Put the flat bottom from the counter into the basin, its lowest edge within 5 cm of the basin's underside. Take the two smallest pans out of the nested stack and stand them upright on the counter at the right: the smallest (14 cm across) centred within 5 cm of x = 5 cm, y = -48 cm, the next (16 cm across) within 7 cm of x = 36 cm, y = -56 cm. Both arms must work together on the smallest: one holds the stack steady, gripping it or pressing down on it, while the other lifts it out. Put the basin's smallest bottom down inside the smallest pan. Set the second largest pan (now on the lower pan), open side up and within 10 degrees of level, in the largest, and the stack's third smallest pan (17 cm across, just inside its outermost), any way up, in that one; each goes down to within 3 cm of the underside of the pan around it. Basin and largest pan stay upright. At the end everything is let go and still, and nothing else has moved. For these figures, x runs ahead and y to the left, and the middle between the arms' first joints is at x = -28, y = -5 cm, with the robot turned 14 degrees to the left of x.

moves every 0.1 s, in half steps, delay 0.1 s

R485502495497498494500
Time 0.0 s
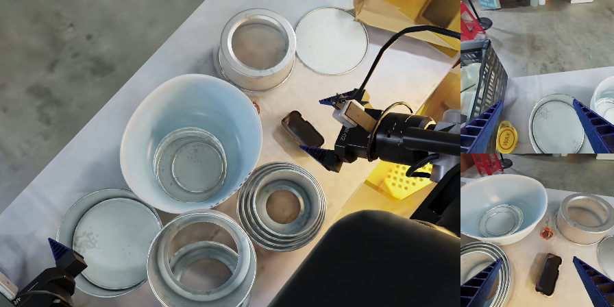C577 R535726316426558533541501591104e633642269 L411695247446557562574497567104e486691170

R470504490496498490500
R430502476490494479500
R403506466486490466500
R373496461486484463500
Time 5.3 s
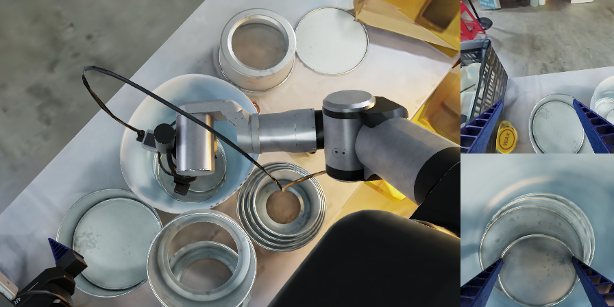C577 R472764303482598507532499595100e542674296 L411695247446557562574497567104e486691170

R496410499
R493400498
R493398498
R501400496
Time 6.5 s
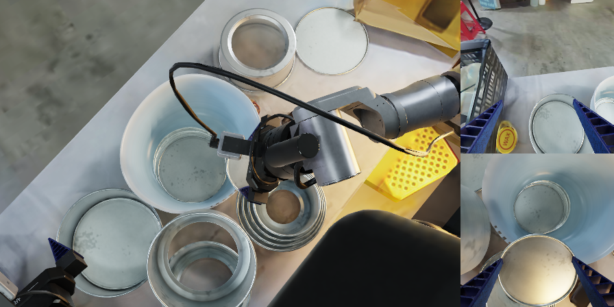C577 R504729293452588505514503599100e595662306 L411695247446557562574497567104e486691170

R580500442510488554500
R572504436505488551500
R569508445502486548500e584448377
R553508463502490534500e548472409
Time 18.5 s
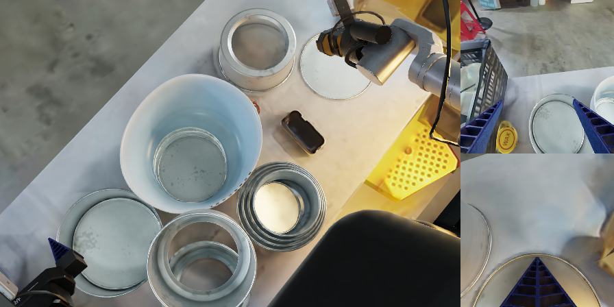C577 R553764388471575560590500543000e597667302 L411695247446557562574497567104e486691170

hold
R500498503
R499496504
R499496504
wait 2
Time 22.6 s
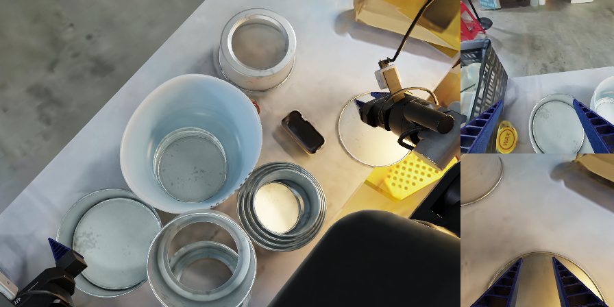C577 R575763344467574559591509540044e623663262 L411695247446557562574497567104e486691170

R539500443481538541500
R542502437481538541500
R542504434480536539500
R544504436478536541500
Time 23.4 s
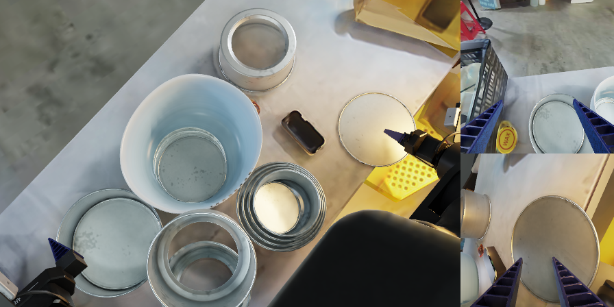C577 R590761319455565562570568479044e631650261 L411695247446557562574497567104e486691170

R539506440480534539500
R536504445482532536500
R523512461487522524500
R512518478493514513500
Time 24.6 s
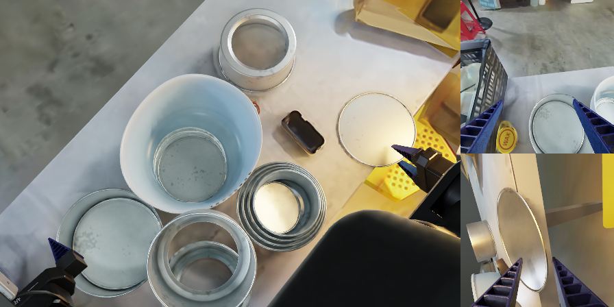C577 R593771313453560565535580452044e624663261 L411695247446557562574497567104e486691170

hold
hold
hold
R499500499499500501460
R499500499499500501460
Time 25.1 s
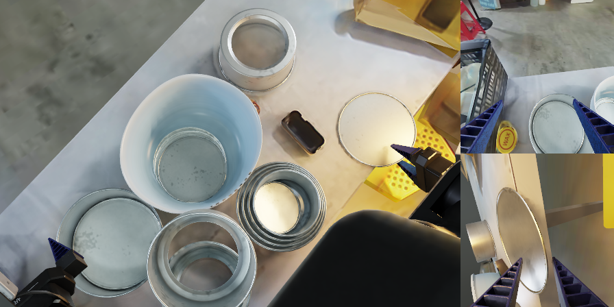C577 R593772313453560565535580452037e623663262 L411695247446557562574497567104e486691170

R500500500500500500470
R503502500499500499480
R503502500499500499480
R501502499499500499480
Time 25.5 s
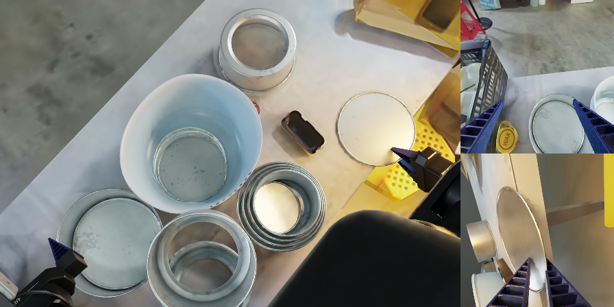C577 R593771313453560565535580452021e623663262 L411695247446557562574497567104e486691170

hold
hold
R501490501501500501490
R500478503504500501490
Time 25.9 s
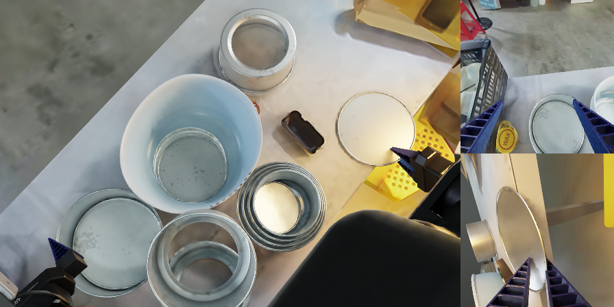C577 R593771313453560565535580451021e624662262 L411695247446557562574497567104e486691170

R496464507506500503490
R491454511506500506481
R488432517510500507483
R484414518511500509486
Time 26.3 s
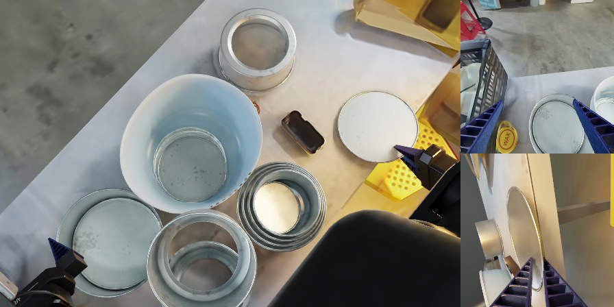C577 R593764314452557567534582454013e627657261 L411695247446557562574497567104e486691170

R467408518510496510489
R454410516510490510493
R425410511510478510500
R404408507510468510500
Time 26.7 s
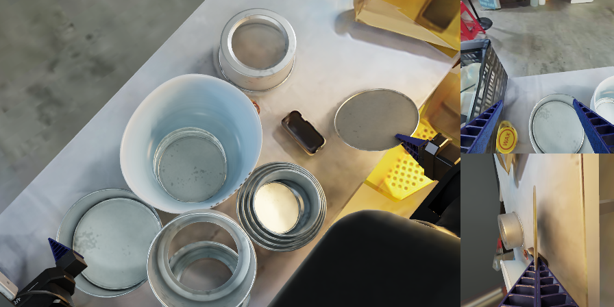C577 R586747316445550567532587461003e633645262 L411695247446557562574497567104e486691170

R390408509510464513500
R390412507508464511500
R383420502510464510498
R377430499510464513498
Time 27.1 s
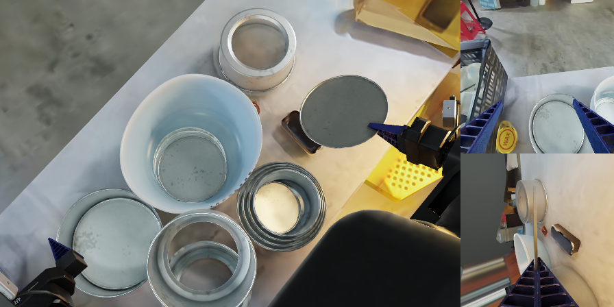C577 R564730317427543553535590475003e634636272 L411695247446557562574497567104e486691170

R370444498504468507498
R367454495501472499498
R362462489500474497498
R360472488500476497498
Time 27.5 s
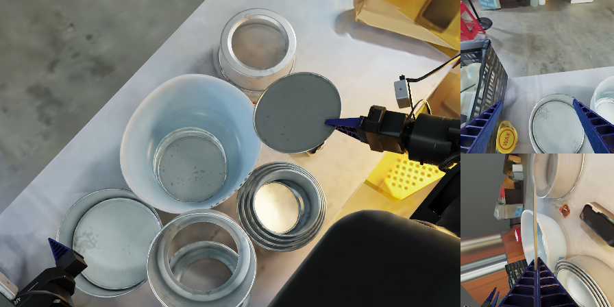C577 R539722315417543536540590484003e631634282 L411695247446557562574497567104e486691170

R360476488500476497498
R360480488500476497498
R357480488500476497498
R360482485497476497498
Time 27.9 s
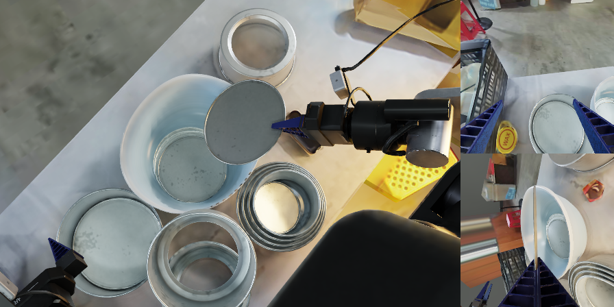C577 R512721312415549520548587490003e624644290 L411695247446557562574497567104e486691170

R370482486499476499498
R380486488500478497498
R414488491499486499498
R445486495500492503498
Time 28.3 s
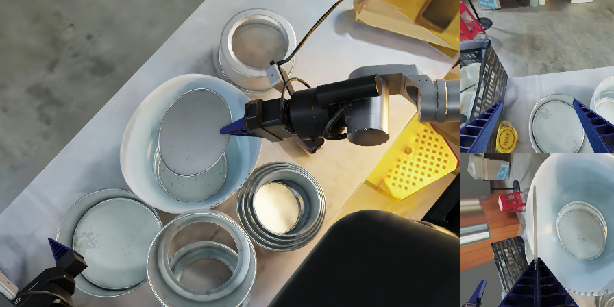C577 R488720309416553506553585497003e610656301 L411695247446557562574497567104e486691170

R475494497
R487492498
R494494500
R494492500
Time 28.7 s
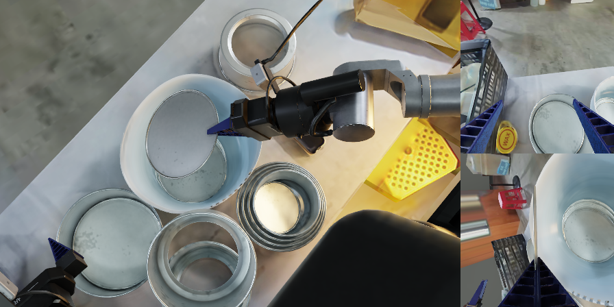C577 R484719309416554504553584498003e606658304 L411695247446557562574497567104e486691170

R494492500
R494492500
R494494500
R497496500
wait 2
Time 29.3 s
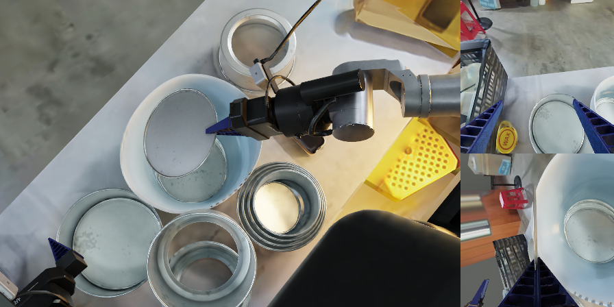C577 R483719309415553504553585498003e605658304 L411695247446557562574497567104e486691170

hold
R497512500499500496498
R494526500499500493498
R487554501500500486498
R483578503500500480498
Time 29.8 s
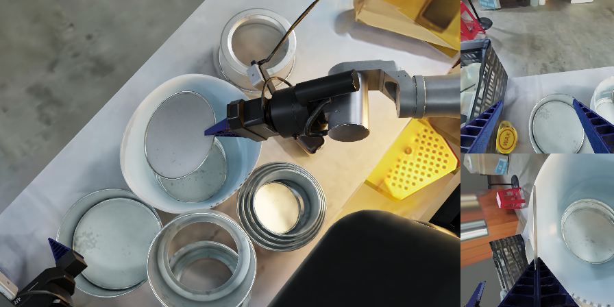C577 R482723309417556503556583498003e603660304 L411695247446557562574497567104e486691170

R483570503498502480498
R486560503499502482498
R489542503500500492498
R493532501
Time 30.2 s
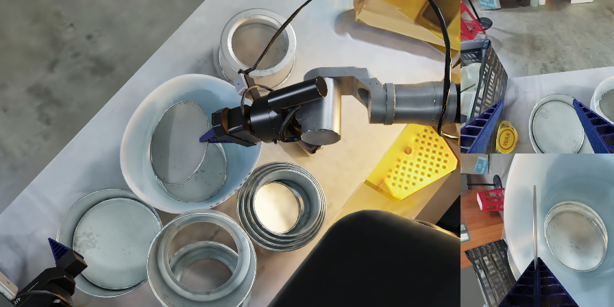C577 R479736309425566503566575498003e595667303 L411695247446557562574497567104e486691170

R500528503
R500524500
R501514501
R500504500
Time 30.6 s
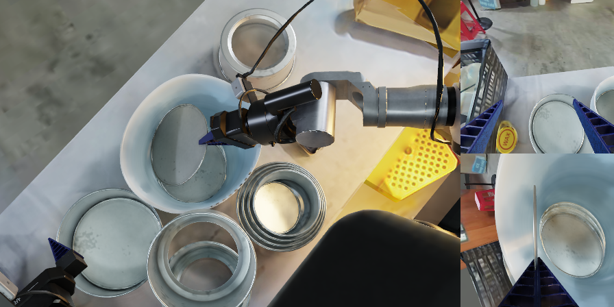C577 R478741309425566503566575498003e593669302 L411695247446557562574497567104e486691170

hold
hold
R504506501499500490526
R508512500499500482526
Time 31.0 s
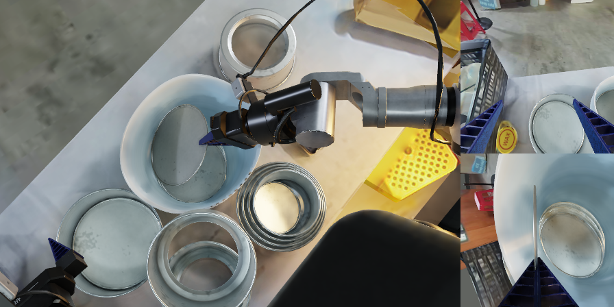C577 R479742309427568503568573497006e592669302 L411695247446557562574497567104e486691170

R514518500500500472518
R524530499499500462500
R524532499499500462500
R525538500498500463500
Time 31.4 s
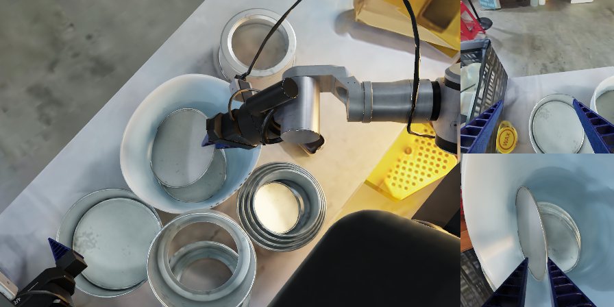C577 R483747309444583502583556497028e585670305 L411695247446557562574497567104e486691170

R527542499498500463500
R525542500499500462500
R523530500499500465500
R517516500499502470500
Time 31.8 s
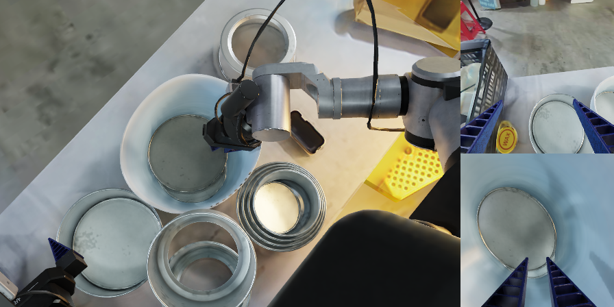C577 R489755309469595501595531497028e574670307 L411695247446557562574497567104e486691170

R513506502499502476500
R508502500499500479500
R504500501500500489500
hold
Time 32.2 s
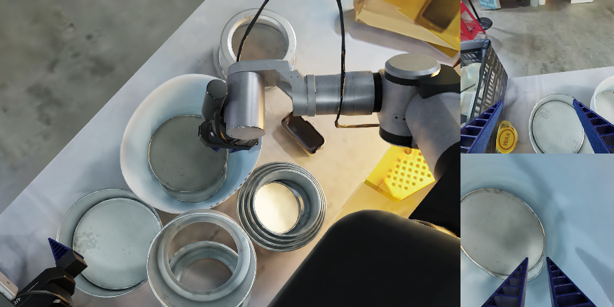C577 R491756309485599501599515497028e564670308 L411695247446557562574497567104e486691170

R504502501
R504502501
R504502501
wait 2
R500488500499496499482 L514506495494504497460
R500476500500494497482 L527512491489508491460
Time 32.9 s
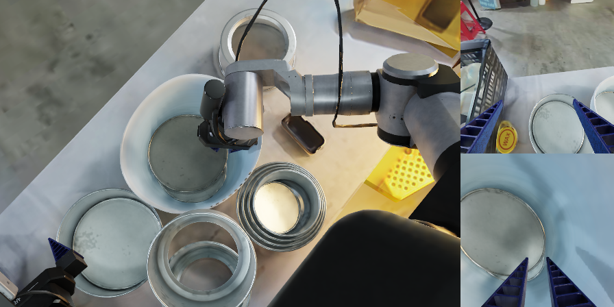C577 R492756308486599500599514497024e563669308 L412695247447558562574497567097e485691169

R490440504501484496490 L560524484476518484460e445486467
R487412501502476493500 L584532475466526477469e426478463
R480400505503474494500 L600540468459532472482
R483402503501472496500 L604542466458532471494
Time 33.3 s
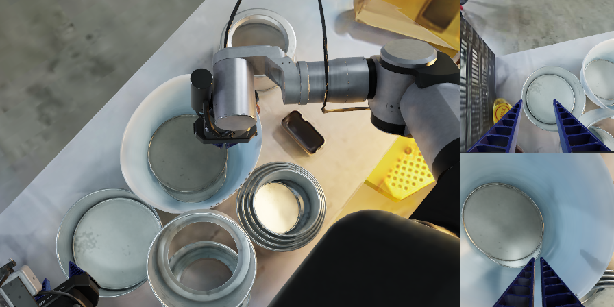C577 R491743308492600499599508510010e560665312 L426702242466576555583497556044e474687164

R484428504501480499500 L602546471458532471500e378430451
R487454504501490499500 L598552466455534474500e378418465
R494480500 L588566473473520487500
R496492501 L581576486493504498500
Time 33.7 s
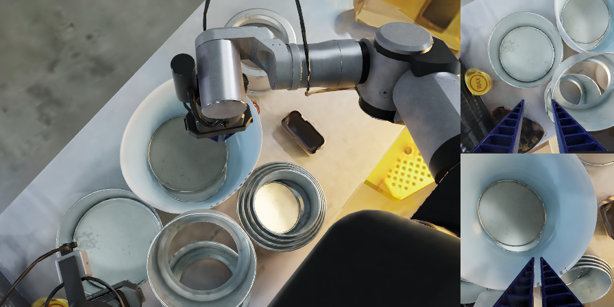C577 R490731309495600499598505521010e556659315 L448712236493593535592493538041e456677158

Re500482511 L570562488e520504464
Re500480511 L545538495e493486473
R497498503 L516518496
R496498499 L507504499
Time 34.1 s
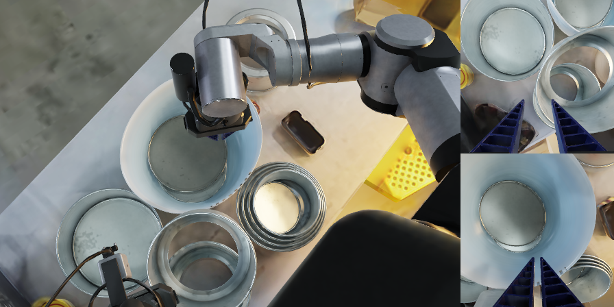C577 R490730309495600499598505521010e555657317 L459723234494594533592493537041e459677153

hold
hold
hold
hold
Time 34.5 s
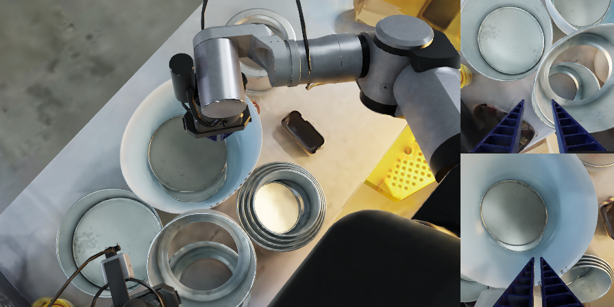C577 R489730309495600499597505522010e555657317 L459723234494594533593493537041e459677153

hold
hold
L501514504503502500500
L500526508507502499500
L500538506
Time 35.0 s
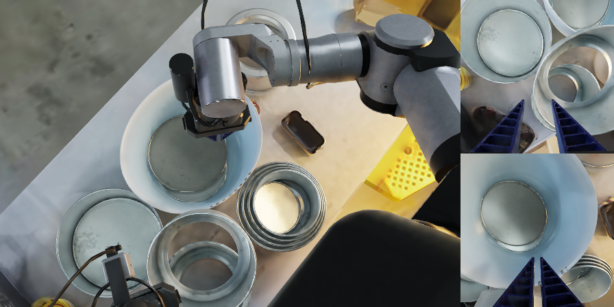C577 R489730309495600499597505522010e555656317 L459725235494593536593492536041e459677152

L499542504501498499500e503496486
L501538507e500496492
L497532503
L499516501
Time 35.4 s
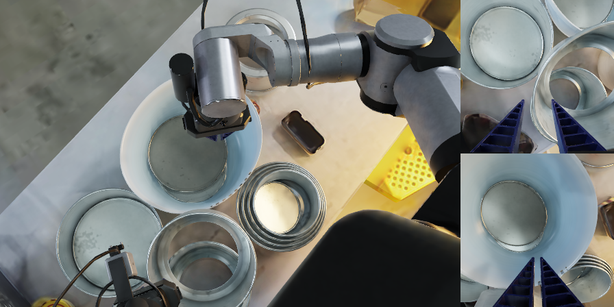C577 R489730309495600499597505522010e555656317 L459732237494593537593491537041e460677150

L501506499
hold
hold
hold
L497504497501502499460
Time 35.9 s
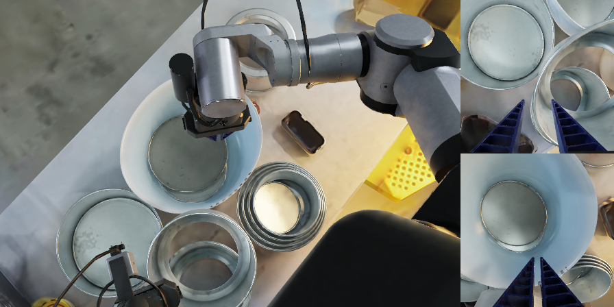C577 R489730309495600499597505522010e555656317 L459734237495593537593491537041e461677149

L494506494503502497460
L493504493501498499474
L497500497501498499494
hold
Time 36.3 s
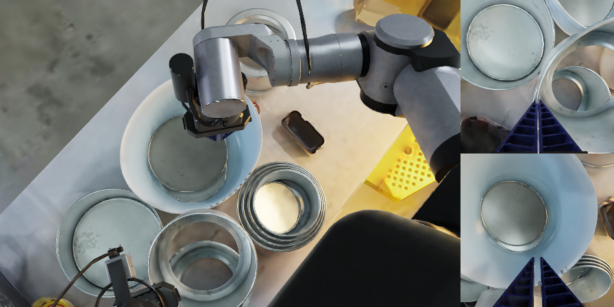C577 R489730309495600499597505522010e555656317 L458734236496592538593489536004e461676148

hold
L499488496
L499474493
L492462497497500500496
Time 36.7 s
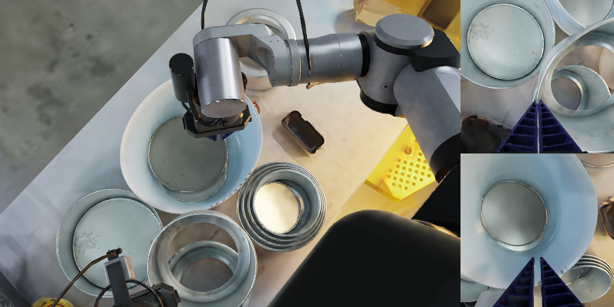C577 R489730309495600499597505522010e555656317 L458733235496592538593489536004e460675148

L484456501496500499497
L447454517489500500497
L419456528480500497497
L388462539482498498497e418446585
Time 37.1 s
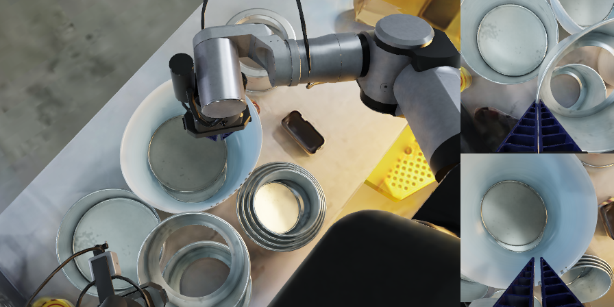C577 R489730309495600499597505522010e555656317 L452725236499595530593490536004e453672154

L378474537483498497497e424434576
L369492532486498500497
L372504532492498500497
L386510526493498498497
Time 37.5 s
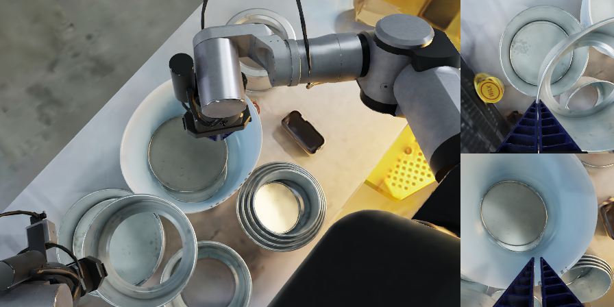C577 R489730309495600499597505522010e555656317 L427721243500598520593493537004e440662170

L396508525494498497497e476456567
L429504519e482462551
L453502512497496500497
L484502507
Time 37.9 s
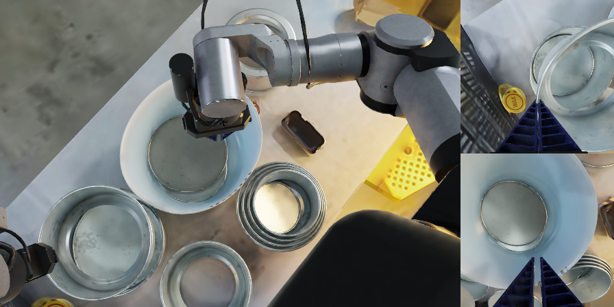C577 R489730309495600499597505522010e555656317 L408723247500599516592493538004e436655180

L497500506
hold
hold
L501498504
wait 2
